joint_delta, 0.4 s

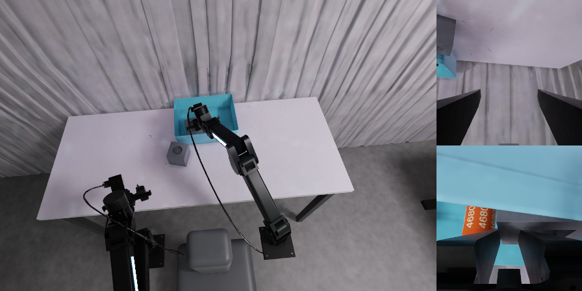R joints 26 152 123 -17 6 6, 599 30 87, 67 21 -71, -31 95 -1, 20. L joints 12 18 26 -43 -3 -1, 193 305 223, 79 21 -58, -26 96 -1, 64. Camera -150 -35 1072, 52 -2 -86, -7 -100 -2

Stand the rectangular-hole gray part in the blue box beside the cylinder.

R499508493531499501516 L500500500500500500501
